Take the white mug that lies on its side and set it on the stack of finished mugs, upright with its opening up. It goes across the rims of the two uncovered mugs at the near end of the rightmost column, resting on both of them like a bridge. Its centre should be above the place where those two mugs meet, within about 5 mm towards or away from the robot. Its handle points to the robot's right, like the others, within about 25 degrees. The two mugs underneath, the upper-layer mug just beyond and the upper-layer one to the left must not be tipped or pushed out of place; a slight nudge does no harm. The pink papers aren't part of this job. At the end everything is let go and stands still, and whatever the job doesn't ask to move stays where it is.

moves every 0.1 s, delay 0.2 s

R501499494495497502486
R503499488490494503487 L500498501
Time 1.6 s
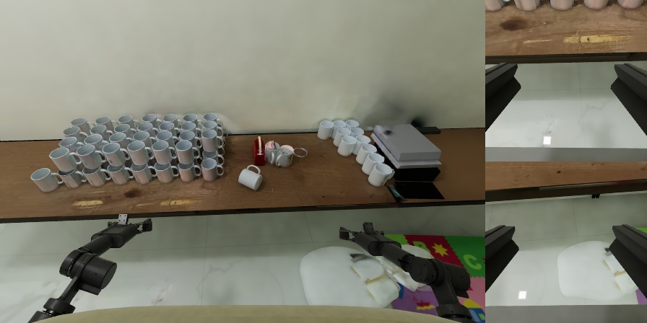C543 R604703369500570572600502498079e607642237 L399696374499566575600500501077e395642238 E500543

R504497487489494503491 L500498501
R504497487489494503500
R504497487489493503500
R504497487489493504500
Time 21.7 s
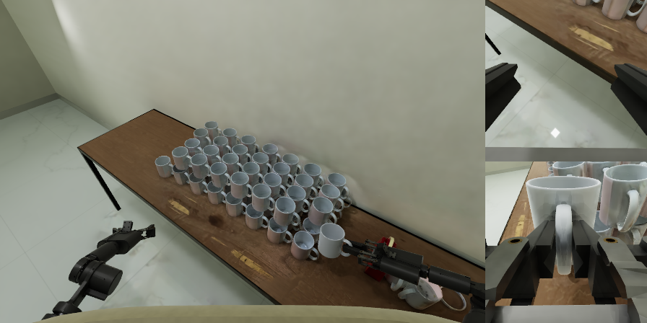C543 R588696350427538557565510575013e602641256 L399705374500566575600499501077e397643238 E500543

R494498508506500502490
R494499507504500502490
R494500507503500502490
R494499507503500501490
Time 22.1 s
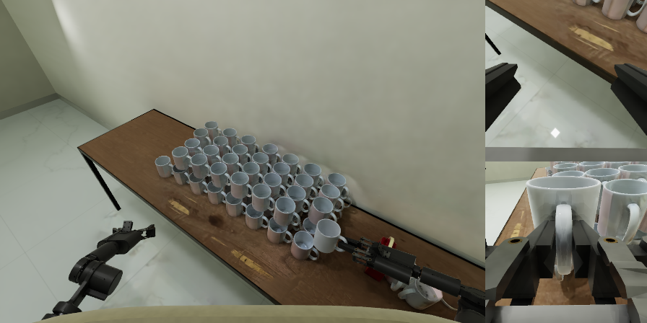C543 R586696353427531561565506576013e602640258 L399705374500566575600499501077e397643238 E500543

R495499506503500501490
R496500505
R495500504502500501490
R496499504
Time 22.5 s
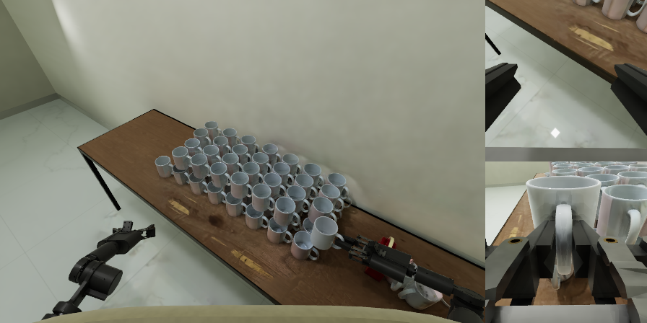C543 R584697356426528562565505576013e603640261 L399705374500566575600499501077e397643238 E500543

R497498504502499501490
R496498504
R497498504502500501490
R497499504
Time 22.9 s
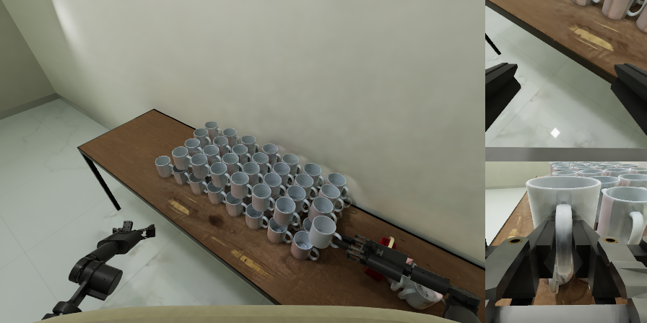C543 R583697357426526562565504576013e604639262 L399705374500566575600499501077e397643238 E500543

R497499503502500501490
R497499503
R497499503
R497499504502500500490
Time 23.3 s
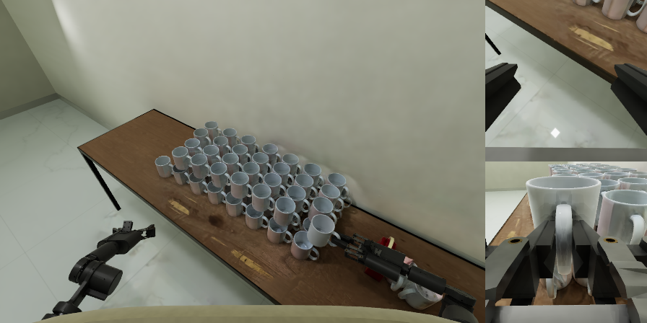C543 R582698358426524563565502576013e604639264 L399705374500566575600499501077e397643238 E500543

R497499504
R497499503502500501490
R497499503
R498498503
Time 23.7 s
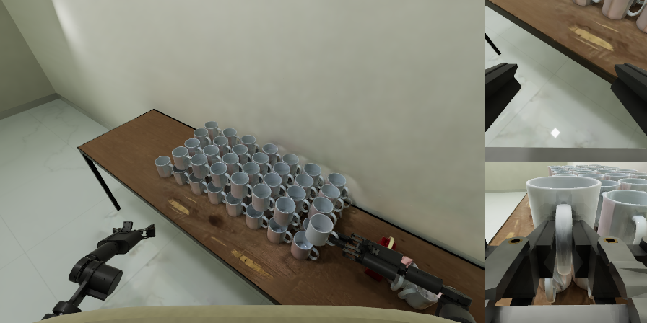C543 R581698359426522563565500576013e605638265 L399705374500566575600499501077e397643238 E500543

R499498501
R499498500
R499498501
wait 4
R498502503
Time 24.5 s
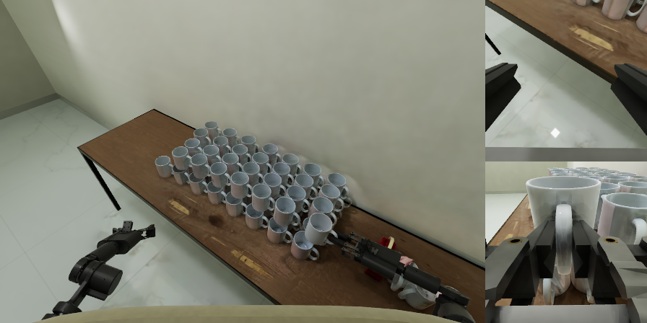C543 R581698360426521563565500576013e605637266 L399705374500566575600499501077e397643238 E500543

R497504507
R497504508
R498504507
R499502504
R499501504
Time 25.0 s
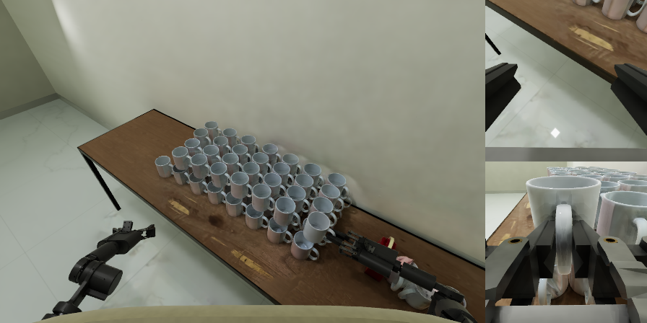C543 R580700363426521564565500576013e607636270 L399705374500566575600499501077e397643238 E500543

R497503504
R498503505500501500490
R499502504
R498501504
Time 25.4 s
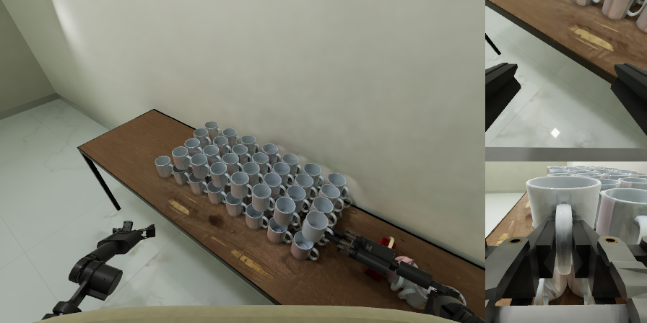C543 R579701365426521564565500576013e609634272 L399705374500566575600499501077e397643238 E500543

R498502504
R499502503
R500500502
R500501502
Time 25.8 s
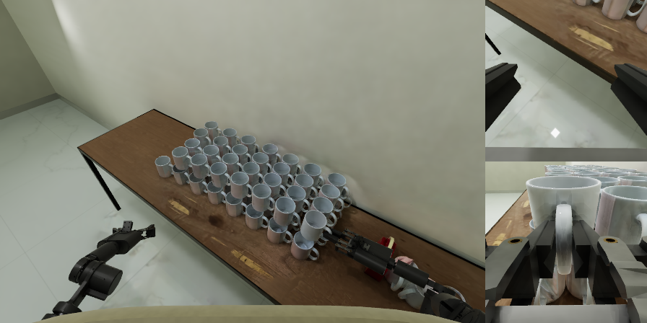C543 R578702366426521564566500575013e611633275 L399705374500566575600499501077e397643238 E500543

R499503502
R500502502e505496505
R500502502e504496504
R499502502e507494505
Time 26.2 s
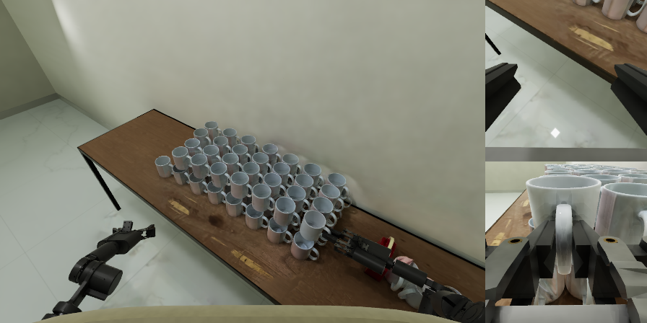C543 R578703366426521564565500576013e613631277 L399705374500566575600499501077e397643238 E500543

Re505496502
R500502501
R500503501
R501502500e501503500
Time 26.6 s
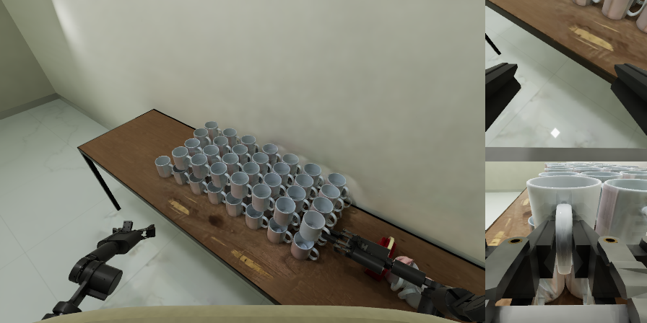C543 R577705367426522564565500576013e616629280 L399705374500566575600499501077e397643238 E500543

R501501500e496506498
R499502500
hold
hold
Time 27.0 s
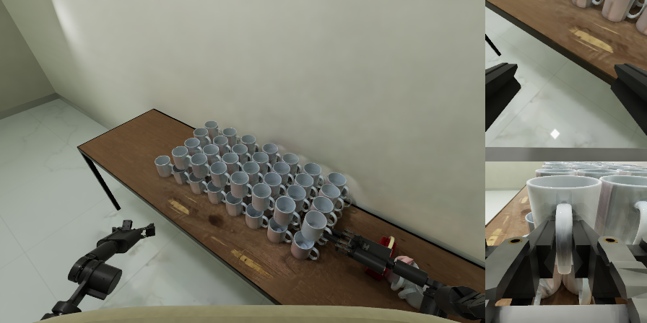C543 R579705367427522564566499575013e618628281 L399704374500566575600499501077e397643238 E500543

hold
hold
hold
hold
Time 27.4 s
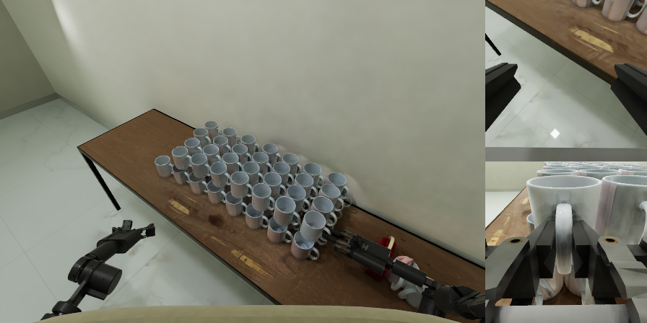C543 R578705367426522564565500576013e618628281 L399704374500566575600499501077e397643238 E500543

hold
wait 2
R500501500501500499524
R500501500501500499524
R500500500500500500521
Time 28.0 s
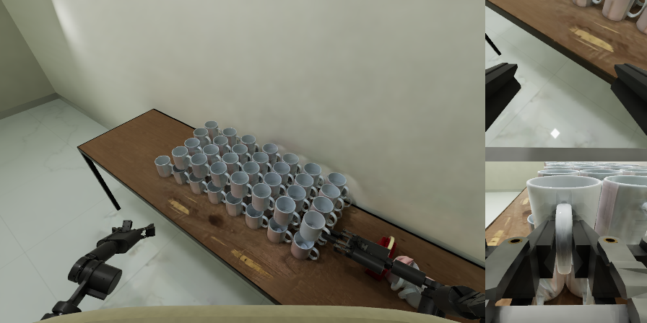C543 R578705367426522564565499576015e618628281 L399704374500566575600499501077e397643238 E500543

R500501500500500500506e492505497
Re493505497
R499501499
hold
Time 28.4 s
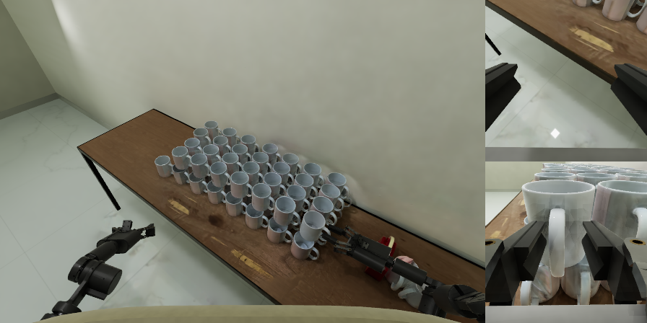C543 R579704368427521564566498575035e617628281 L399704374500566575600499501077e397643238 E500543

R505500495
R509499492
R510499491e488513483
R507499492e492511483
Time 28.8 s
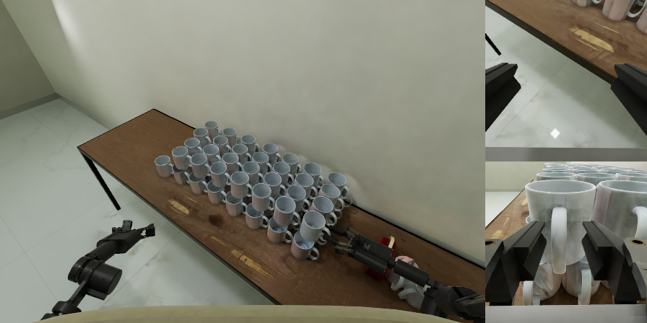C543 R581703366426521564565498576035e615630279 L399704374500566575600499501077e397643238 E500543

R506497492e488512484
R508494492
R508494492
R508494492
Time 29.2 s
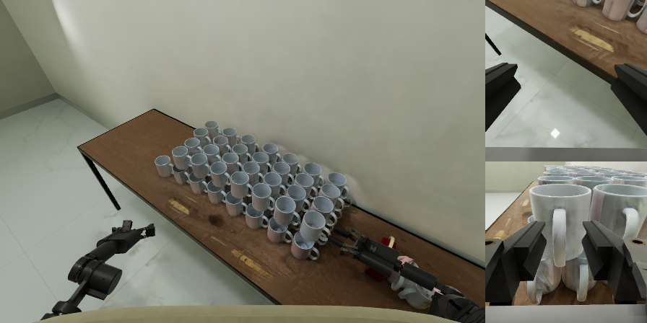C543 R584701364427521565566498575035e613633274 L399704374500566575600499501077e397643238 E500543

R508493492
R508493493
R508493493
R508493493e495507484
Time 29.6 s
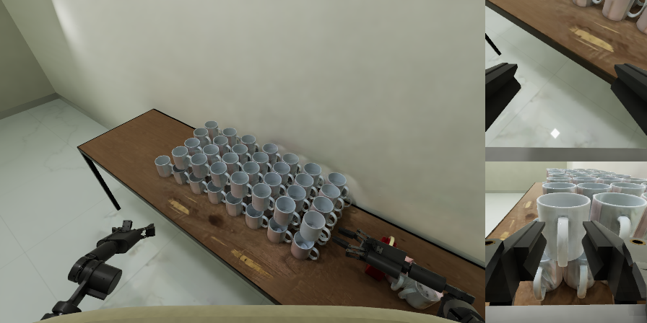C543 R586696361426520564565498576035e609636268 L399704374500566575600499501077e397643238 E500543

R507495494e498506485
R505501496
R504504498
R504504498
